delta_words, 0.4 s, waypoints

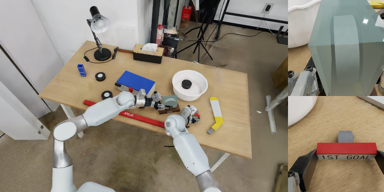R 318 940 577, 57 60 56, 70 0 -71, 76. L 168 900 628, 92 36 16, 17 0 -98, 42. Camera 952, 0 79 61, 100 0 0

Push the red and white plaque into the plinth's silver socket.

R left 16 up 19 near 9 ccw 6 close 42 L right 1 down 5 near 2 tipaway 0 close 42
